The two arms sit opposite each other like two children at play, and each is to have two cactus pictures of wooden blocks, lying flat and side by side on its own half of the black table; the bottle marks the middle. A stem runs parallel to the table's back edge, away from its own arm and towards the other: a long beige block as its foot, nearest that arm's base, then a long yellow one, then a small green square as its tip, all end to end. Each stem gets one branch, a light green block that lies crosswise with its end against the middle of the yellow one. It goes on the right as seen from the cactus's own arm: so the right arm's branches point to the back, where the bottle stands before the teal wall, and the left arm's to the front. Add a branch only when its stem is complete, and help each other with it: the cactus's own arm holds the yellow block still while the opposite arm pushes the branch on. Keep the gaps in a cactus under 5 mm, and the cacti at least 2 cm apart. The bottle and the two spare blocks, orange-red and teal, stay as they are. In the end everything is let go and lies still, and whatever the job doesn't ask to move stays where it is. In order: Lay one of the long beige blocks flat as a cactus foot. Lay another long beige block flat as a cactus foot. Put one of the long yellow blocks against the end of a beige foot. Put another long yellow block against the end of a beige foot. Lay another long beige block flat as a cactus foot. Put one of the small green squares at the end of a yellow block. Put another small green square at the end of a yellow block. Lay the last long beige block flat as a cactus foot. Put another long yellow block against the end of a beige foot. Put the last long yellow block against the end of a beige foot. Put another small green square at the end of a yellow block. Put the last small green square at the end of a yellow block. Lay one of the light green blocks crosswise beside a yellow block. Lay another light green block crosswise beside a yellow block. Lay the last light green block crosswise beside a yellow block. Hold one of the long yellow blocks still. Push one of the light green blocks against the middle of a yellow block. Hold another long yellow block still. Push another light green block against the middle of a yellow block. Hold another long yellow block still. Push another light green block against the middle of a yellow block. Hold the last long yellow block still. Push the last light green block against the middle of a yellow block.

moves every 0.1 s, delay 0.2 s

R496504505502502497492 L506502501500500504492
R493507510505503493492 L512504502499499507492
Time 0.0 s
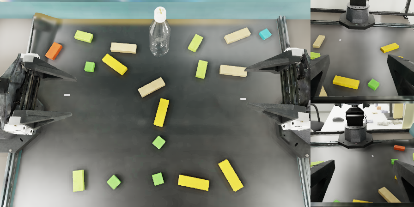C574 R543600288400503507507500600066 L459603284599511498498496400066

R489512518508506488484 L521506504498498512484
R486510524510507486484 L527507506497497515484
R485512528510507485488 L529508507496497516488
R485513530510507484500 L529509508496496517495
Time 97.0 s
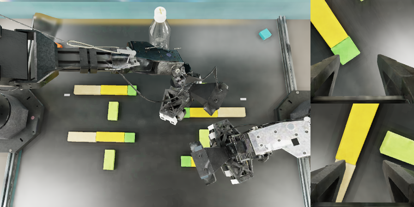C574 R543664258483598494473501596042 L524663289523592468453481414043

R497498495500511504500 L526490483497491494500
R498498495500511504500 L527490482498491494500
R498499496500508504500 L524489483498494494500
R498500496500507503500 L520490484498495494500
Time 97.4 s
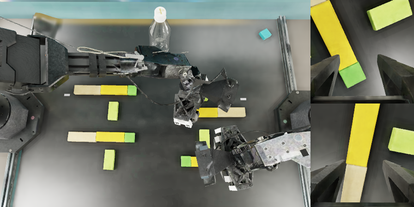C574 R543664255479598497487500599042 L531663287530590468464480409043

R497500498500507503500 L517490487499495494500
R497501499500506503500 L515490489499495495500
R498502499500505502500 L514490489499496495500
R498502499500505502500 L514489488499497495500
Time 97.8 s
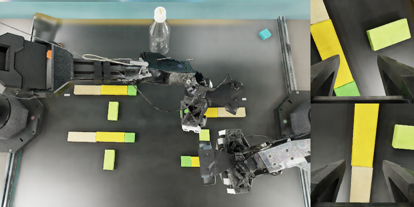C574 R543664254476597499496500600042 L536664284535588469470479407043

R499503499500505501500 L514489488499497495500
R498503499500504502500 L513488488499497495500
R498502500 L510488489500498496500
R498502500 L508486491500500496500
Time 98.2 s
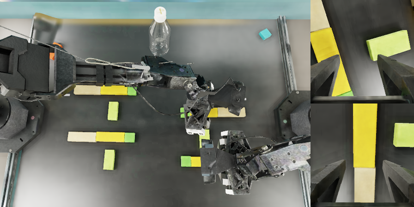C574 R543665254475597500502501600042 L538665283538588470474479406043

R498501500 L507487493500501496500
R498501501 L507487494500501497500
R498500500 L507487494500501497500
R498500500 L505490494
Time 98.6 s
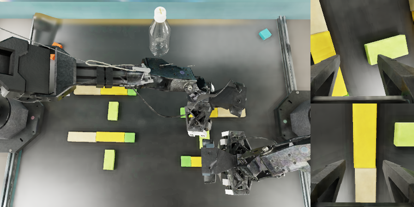C574 R543665254474597500502500600042 L539664282539587470475479406043

R498501500 L502493496
L502494498
L501495500
L500497501
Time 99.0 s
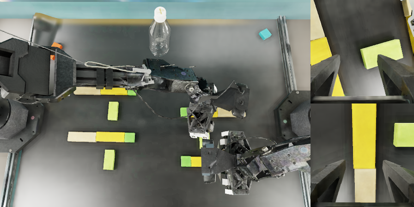C574 R543665254474597500502500600042 L540663280540587470473479406043

L500497501
L501497500
L500497500
L500497501
L500497500
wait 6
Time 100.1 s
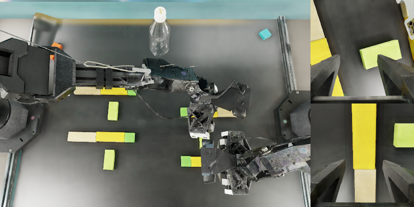C574 R543665254474597500502500600042 L540662280540587470473479406043

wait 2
R499501500 L500507500500500500492
R500503500 L500514500500500500492
R500509501 L500513500500500500484
R500512501 L499513500500500501484
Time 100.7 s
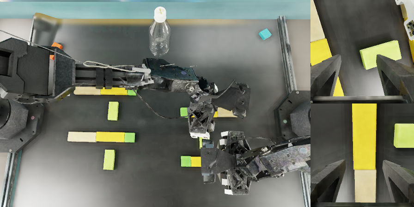C574 R543666254474597500502500600042 L540662281541586470474480406037

R501513501 L497514499500500502484
R503513502 L497514499500500502485
R505509503 L497517499500500502487
R505505503 L497520500500500502490
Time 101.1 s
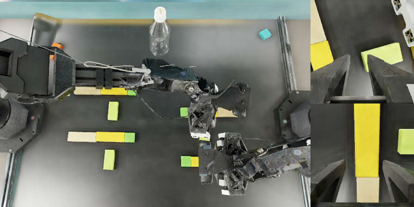C574 R541669253473596500503501600042 L541662281542586470474480406013

R505504503 L497521499500500502494
R505504503 L497524498
R505503503 L496526498
R505504503 L496525498499501503500
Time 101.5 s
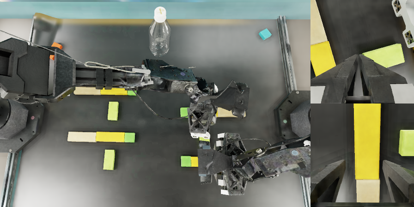C574 R542670253473596500502501600042 L541664281543586471474480405000

R504502502 L496521499
R502501501 L496519499
R502501501 L496517499
L496518500
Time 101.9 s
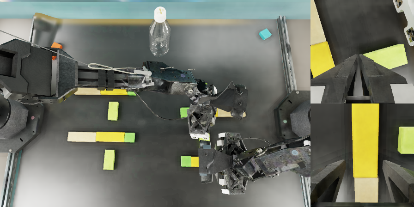C574 R543670254474597500502500600042 L541665281542585470474480406000

L496517499
L496517499
L496513500
L498507500
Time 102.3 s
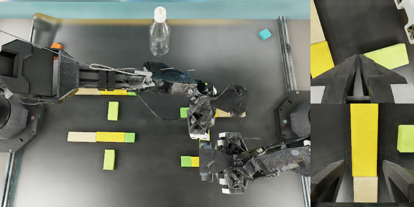C574 R543670254474597500503500600042 L540668280541586470474479406000

L499503500
hold
hold
hold
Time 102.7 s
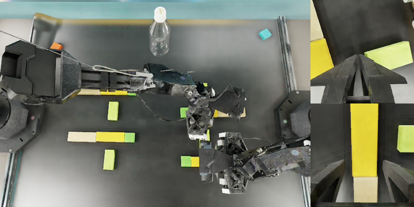C574 R543670254474597500502500600042 L540670280540586470474479406000

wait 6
R500500500500499499492 L500500499
R500499500500499499492 L500501498
R500500501500500499484 L500501497
R499500501500501500484 L500501494
R499501500500500500484 L500501489
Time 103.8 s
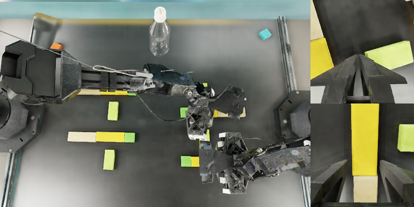C574 R543671254475597500502500600029 L540670280541586470474479406000

R500501500500500500484 L499500484
R500501500500500500492 L499499482
R500501500500500500492 L499499481
R500501500500500500492 L500498483
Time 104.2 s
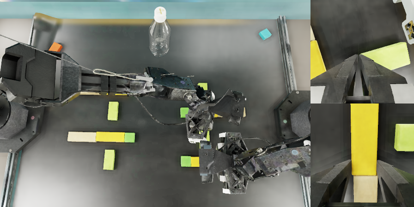C574 R543671254475597500502500600027 L540671276540586469474479406000

L500497483
L501496489
L501496492
L500496492
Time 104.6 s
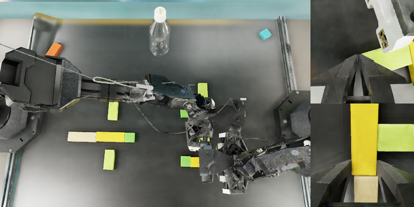C574 R543671254475597500502500600027 L540671273540587470475479406000

L500496492
L500495500
L501493507
L500493512
L501489514
L503486515
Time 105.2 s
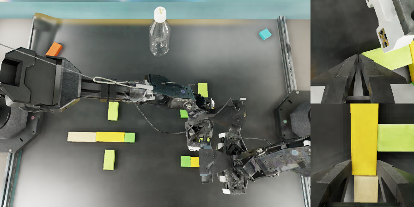C574 R543671254474597500502500600027 L539671273539587469473479406000

L504483516
L505482516
L506480515501499497500
L506478514501499496500
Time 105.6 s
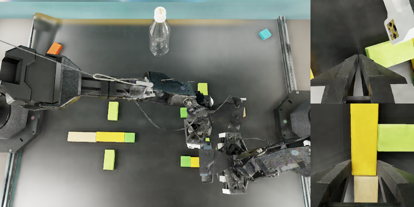C574 R543671254474597500502500600027 L538671275537587469474478406000

L506478514501499497500
L506480513501499497500
L506483511501499497500
L506483510500499497500
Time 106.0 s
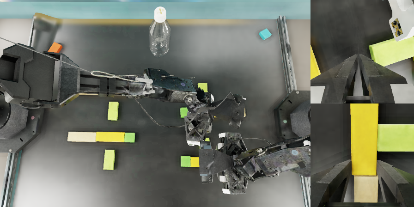C574 R543671254474597500502500600027 L538669276537588469473478406000

L506483510500499497500
L506484509500499497500
L506485509500499496500
L505487508500499497500
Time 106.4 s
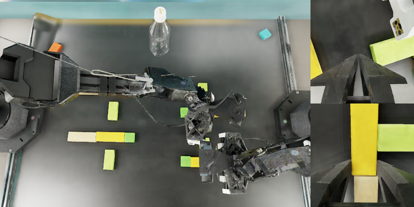C574 R543671254474597500502500600027 L539668277537588469473478406000

L503493505
L501497501
hold
hold
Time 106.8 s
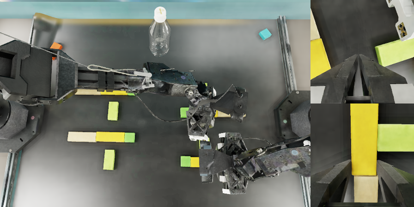C574 R543671254474597500502500600027 L540665279540587470474479406000

hold
hold
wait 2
R501500500500500500517
R501500500500500500517 L500499500
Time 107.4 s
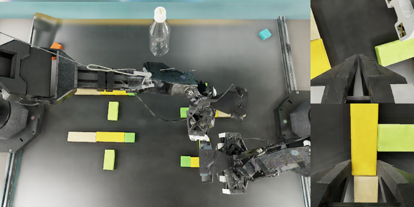C574 R543671254474597500502500600027 L540665279540587470474479406000

R500491500500500500511 L500494500
R499482500 L500490500
R497477507 L500488509501500500500
R494474513498500504500 L500490517502499501500
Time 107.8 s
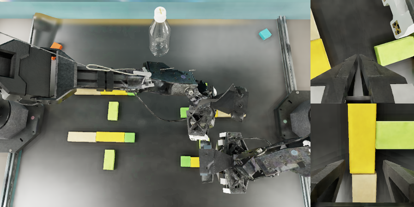C574 R545670255477597502502498600042 L540663279540586469473479406000

R493478526498501505500 L501493531503498502500
R495483535499501505500 L501496542503498503500
R497489533499501504500 L500500540502498503500
R498492533499501504500 L499507542502498503500
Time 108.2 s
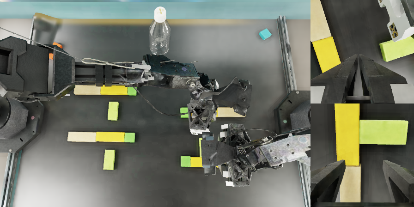C574 R544665262475597501500499600042 L540658286540587472473482405000

R498494535499501504500 L498514541502500504500
R498494533499501504500 L498515535502500504500
R498496532499502503500 L498518535502499505500
R498497529499501503500 L498518532502500505500
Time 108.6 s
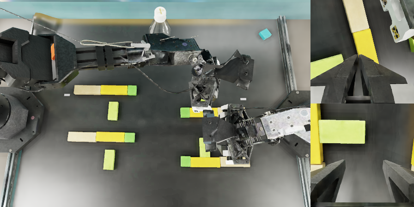C574 R544664276473596501500499600042 L541656302539589475475484404000

R497497526499501504500 L498517529501500504500
R497497523499501504500 L497517525501500504500
R497496513499501503500 L497517516501500503500
R497498510 L497518512501500503500
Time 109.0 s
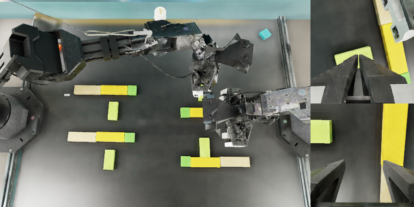C574 R544664284472596500500500600042 L541657310538590477476486404000

R497498509 L498517511500500503500
R497499511500501503500 L498518511500500504500
R498500510 L497518513500499504500
R498501509 L497516512
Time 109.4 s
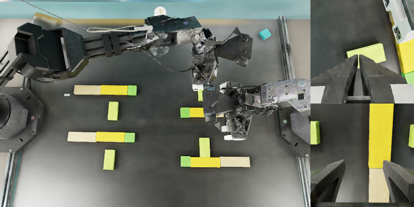C574 R544664287470595500501500600042 L541657314537590478476486404000

R499501509 L497517511
R499501509 L497517510501500503500
R499501507 L497517509
R499501503 L497516506
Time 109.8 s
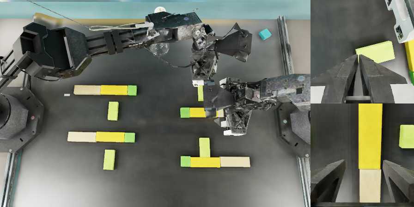C574 R544665291470595500501500600042 L541658317536591479477487404000

R498499502 L497516504
R498499501 L497515502
R498499501 L497515502
R498499501 L497515502
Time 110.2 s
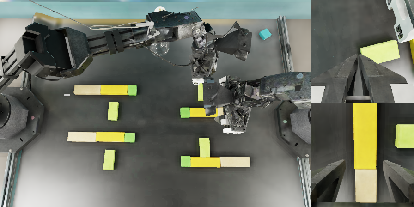C574 R544665291470595500501500600042 L541658318536591480477488404000

R498498501 L497511502
R498498501 L498507501
R498498500 L499504501
R499499500 L499503500
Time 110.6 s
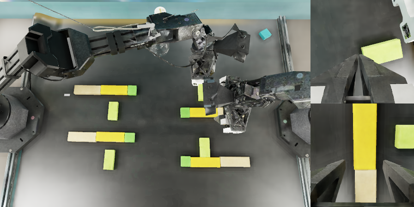C574 R544665291469595500501500600042 L540661318535591479477487404000

R498498500 L500501500
hold
hold
hold
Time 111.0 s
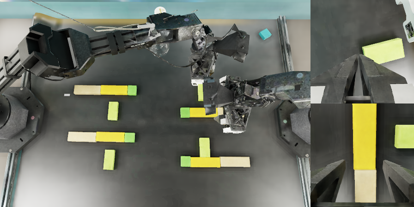C574 R544665291469595500501500600042 L540662318534592479477487404000

hold
R499504500 L500506500
R499507500 L501510500
R500509500500499501500 L500515499
R501509500 L499515499
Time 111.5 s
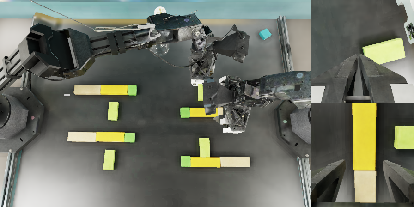C574 R543666291468595500501500600042 L541663319535591480477487404000

R504511500 L499514498
R505511500 L499512498
R505510500 L499512498
R505510500 L499512498
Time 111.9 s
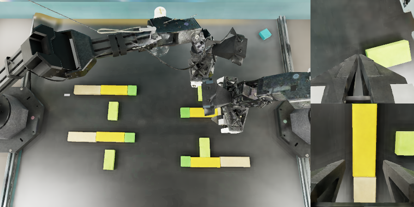C574 R542668291467594500500500600042 L541667319535592480477487404000

R505509500 L498511498
R505507499 L498508498
R505506499 L499504498
R505505500 L499503498
